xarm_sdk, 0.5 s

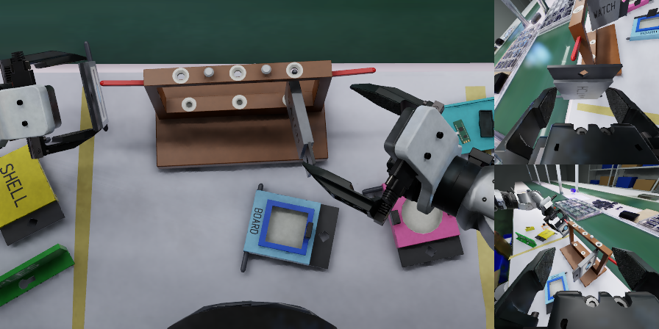R 266 -73 192, 51 82 -26, 85 -53 0, 82. L 332 186 91, 37 -76 -54, -91 -17 -39, 72. Camera 87 5 847, 22 1 -98, 0 -100 -1
right.set_servo_cartesian([265.7, -72.5, 192.4, -179.0, -74.8, 57.0])
right.set_gripper_position(850)
left.set_servo_cartesian([331.8, 185.5, 90.9, -144.1, -48.6, -107.8])
left.set_gripper_position(744)

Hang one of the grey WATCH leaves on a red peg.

right.set_servo_cartesian([265.6, -72.5, 192.4, -179.1, -74.8, 57.1])
left.set_servo_cartesian([340.7, 187.3, 88.4, -148.2, -48.8, -104.2])
left.set_gripper_position(629)
